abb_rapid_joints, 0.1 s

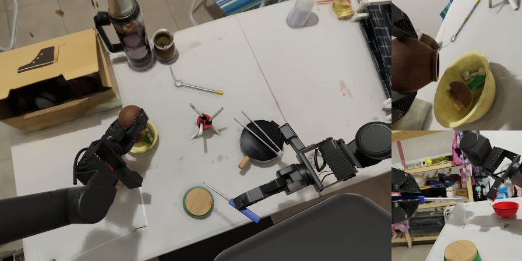R joints 112 -101 -63 -127 -126 27 25, 164 -50 194, -8 97 -23, -12 -24 -96, 12. L joints 85 136 28 -111 -54 43 -9, 509 149 104, 72 -41 -55, 15 88 -46, 80. Camera 166 63 862, 30 -10 -95, -32 -95 0
T_ROB_R: MoveAbsJ [112.3,-100.9,-63.0,-126.7,-126.2,26.9,24.9], vmax, fine, tool0;
T_ROB_R: g_MoveTo 12.0;
T_ROB_L: MoveAbsJ [84.7,136.2,28.0,-111.3,-53.8,43.1,-9.0], vmax, fine, tool0;
T_ROB_L: g_MoveTo 79.5;

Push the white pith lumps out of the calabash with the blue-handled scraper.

T_ROB_R: g_MoveTo 0.0;
T_ROB_L: MoveAbsJ [82.0,132.8,31.8,-111.3,-43.3,33.7,-3.9], vmax, fine, tool0;
T_ROB_L: g_MoveTo 38.4;
